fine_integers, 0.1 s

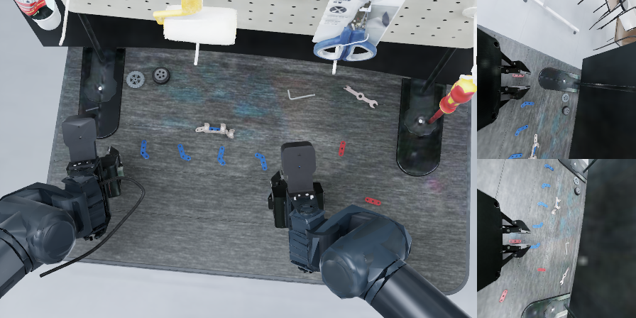R 525 -50 52, 59 11 -80, 18 -98 0, 25. L 536 280 49, 55 11 -83, 21 -98 0, 26. Camera 258 17 1245, 24 2 -97, 9 -100 0
52462,-4987,5198,-29182,-2644,-9657,2531,53612,27951,4947,-29342,-3123,-8969,2577

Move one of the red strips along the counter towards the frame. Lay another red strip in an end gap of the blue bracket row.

51893,-5493,5028,-29395,-2443,-9436,2566,53045,28668,4861,-29238,-3377,-9070,2562
